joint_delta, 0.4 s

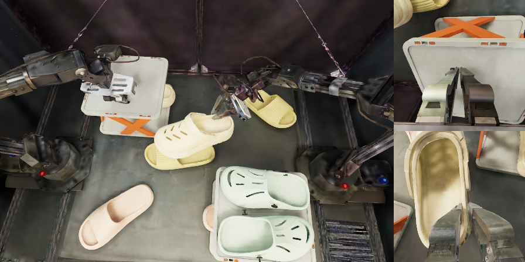R joints -41 4 29 66 53 -98, 149 -63 152, -33 72 -61, 94 33 -12, 8. L joints 28 -21 26 8 72 -58, 157 220 212, 20 -18 -96, 9 98 -16, 0. Camera -218 -23 850, 40 2 -91, 4 -100 0

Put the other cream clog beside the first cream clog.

R419505611625351436492 L621557477449492622500
